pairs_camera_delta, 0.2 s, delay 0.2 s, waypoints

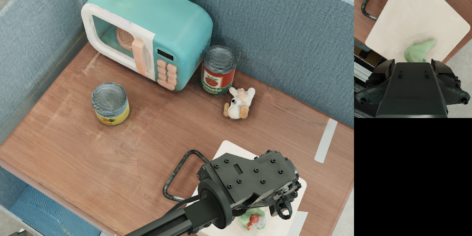R 100 123 603, 1 43 90, 99 -12 5, 55. Camera 765, 0 -44 -90

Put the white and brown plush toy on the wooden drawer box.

position x=+0 y=-67 z=+21 rotation rx=+3.9 ry=+7.2 rz=+11.7 grip=+1
